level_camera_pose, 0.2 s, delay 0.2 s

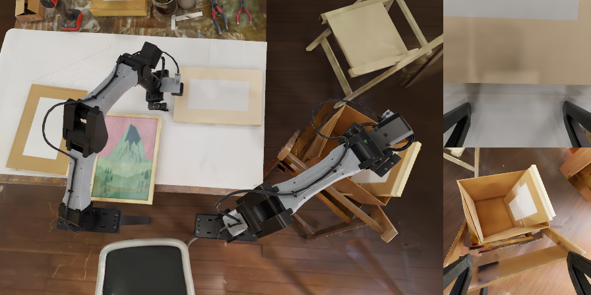R 407 807 194, 51 84 17, 63 -23 -75, 98. L -214 1024 452, 29 96 -1, -2 -1 -100, 98. Camera 1039, -1 97 24, 100 1 0
R602702298551584517563477425098 L447756363529596499498499400098

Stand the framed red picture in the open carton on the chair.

R601701299551584518563478426098 L448757362533594497496498400098
